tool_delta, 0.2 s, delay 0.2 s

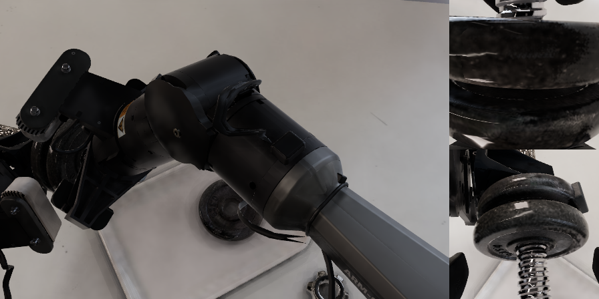R -132 448 236, -53 81 23, 40 0 92, 99. L -205 484 279, 43 23 87, 16 93 -33, 23. Camera 647, 0 88 48, 100 0 0

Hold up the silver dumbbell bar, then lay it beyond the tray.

R481500471500499501501 L506492499504503500477
